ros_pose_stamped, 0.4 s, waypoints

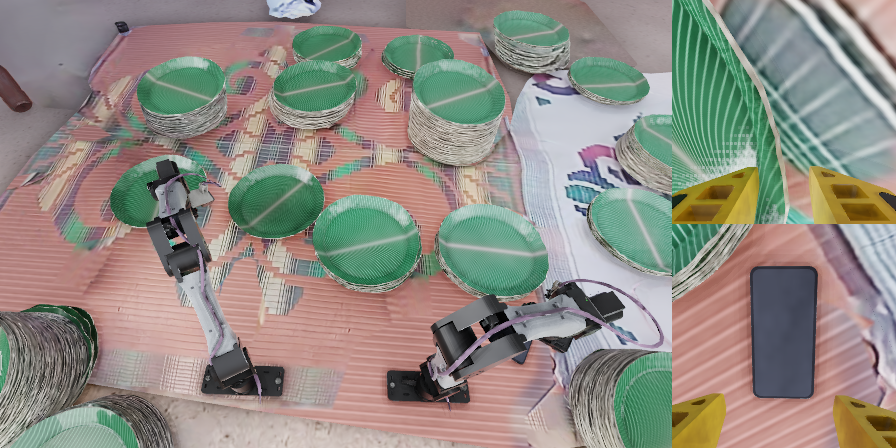R 119 -481 116, 25 -15 -96, -54 -84 -1, 59. L 483 503 37, 27 27 -92, -67 -64 -39, 27. Camera -185 -5 982, 57 2 -82, 3 -100 0
right_pose: {position: {x: 0.1186, y: -0.4815, z: 0.1159}, orientation: {x: 0.949, y: -0.278, z: 0.142, w: 0.037}}
right_gripper: {position: 0.0589}
left_pose: {position: {x: 0.4834, y: 0.5032, z: 0.0372}, orientation: {x: -0.901, y: 0.385, z: -0.073, w: 0.183}}
left_gripper: {position: 0.0273}

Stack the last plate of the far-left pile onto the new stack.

right_pose: {position: {x: 0.1187, y: -0.4815, z: 0.1159}, orientation: {x: 0.950, y: -0.277, z: 0.142, w: 0.036}}
right_gripper: {position: 0.0597}
left_pose: {position: {x: 0.4835, y: 0.5034, z: 0.0383}, orientation: {x: -0.900, y: 0.389, z: -0.074, w: 0.183}}
left_gripper: {position: 0.0000}
